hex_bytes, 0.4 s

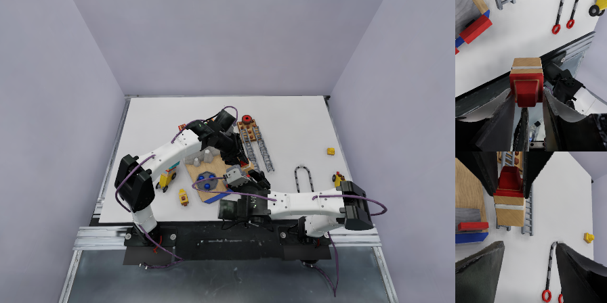R 105 758 347, 3 28 96, 76 -63 16, 52. L 67 764 411, 62 78 8, 77 -63 10, 30. Camera 950, 1 86 51, 100 -1 0

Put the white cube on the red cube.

7E576883C7EA8168186D27FF7FD7FB800800800CFB
